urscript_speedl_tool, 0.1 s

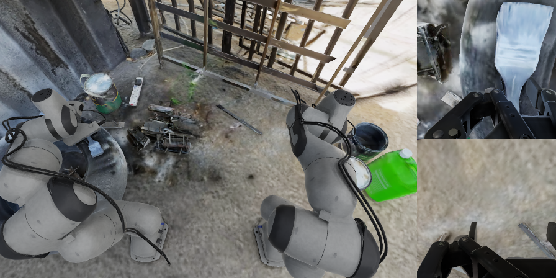R 411 912 488, -2 99 14, -99 0 -14, 84. L -581 937 485, -1 100 0, -78 0 -62, 35. Camera 1190, -2 89 46, 100 2 0

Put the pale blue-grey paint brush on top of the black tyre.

speedl(in_tool([0.000, 0.000, 0.000, 0.00, 0.00, 0.00]), a=5) # right
rq_move(9) # right
speedl(in_tool([0.000, 0.000, 0.000, 0.00, 0.00, 0.00]), a=5) # left
rq_move(254) # left
